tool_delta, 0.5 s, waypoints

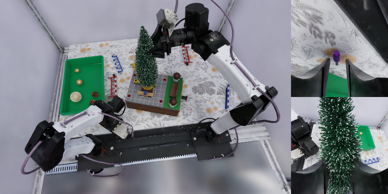R -8 462 441, -99 12 -9, -11 -14 98, 33. L -223 860 285, -4 100 2, -57 0 -82, 30. Camera 881, -2 89 46, 100 2 0

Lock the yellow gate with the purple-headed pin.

R500500500500500500467 L501499508502502500501
